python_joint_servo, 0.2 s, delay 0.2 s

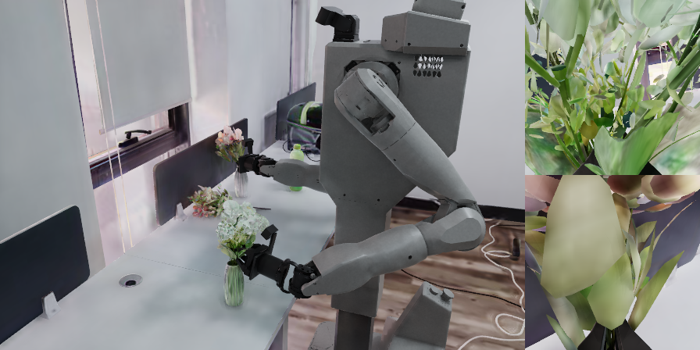R joints 7 -2 6 104 -8 -13 -40, 593 -287 153, 84 -53 -15, -54 -84 -2, 6. L joints -46 -3 34 -115 21 -29 38, 278 423 158, 98 -12 17, -9 -98 -16, 12. Camera -207 1418 776, 35 -87 -34, -93 -37 0
right.servo_j([0.122, -0.037, 0.107, 1.819, -0.140, -0.227, -0.701])
right.gripper.move(0.006)
left.servo_j([-0.795, -0.051, 0.589, -2.008, 0.374, -0.501, 0.672])
left.gripper.move(0.012)

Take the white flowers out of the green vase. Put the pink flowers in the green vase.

right.servo_j([0.141, -0.061, 0.141, 1.886, -0.062, -0.176, -0.722])
right.gripper.move(0.001)
left.servo_j([-0.834, -0.046, 0.619, -2.134, 0.401, -0.407, 0.646])
left.gripper.move(0.007)
